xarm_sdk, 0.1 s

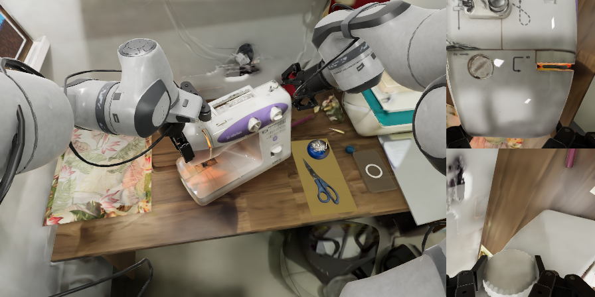R 628 -257 226, 33 54 -77, -75 -35 -56, 61. L 470 69 213, 4 -11 -99, -91 -42 1, 84. Camera -7 2 867, 58 -6 -81, -12 -99 -1
right.set_servo_cartesian([627.9, -256.7, 225.8, -143.8, 16.9, -52.8])
right.set_gripper_position(587)
left.set_servo_cartesian([469.9, 69.2, 212.8, 179.5, -6.5, -64.8])
left.set_gripper_position(812)

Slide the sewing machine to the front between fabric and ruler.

right.set_servo_cartesian([609.0, -242.8, 252.9, -142.2, 18.0, -51.5])
right.set_gripper_position(218)
left.set_servo_cartesian([495.1, 74.4, 231.7, 181.6, -8.0, -65.1])
left.set_gripper_position(428)
